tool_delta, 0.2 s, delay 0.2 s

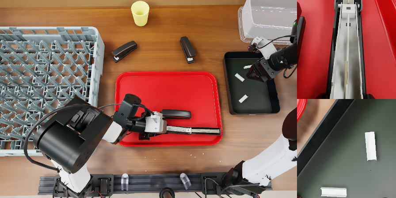R 376 656 312, -24 97 10, 79 13 60, 56. L 59 769 128, 88 47 -7, -8 0 -100, 29. Camera 785, 0 95 31, 100 0 0

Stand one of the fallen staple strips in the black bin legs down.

R519566515488488527501 L499503500499500500471
